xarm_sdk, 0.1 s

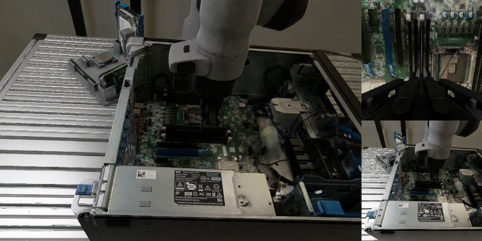R 349 160 58, 1 2 -100, -89 -46 -1, 3. Camera 722 256 465, -64 -27 -72, -46 88 8
arm.set_servo_cartesian([349.3, 159.6, 57.6, -179.3, 0.7, -62.3])
arm.set_gripper_position(27)

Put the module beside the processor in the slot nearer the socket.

arm.set_gripper_position(166)
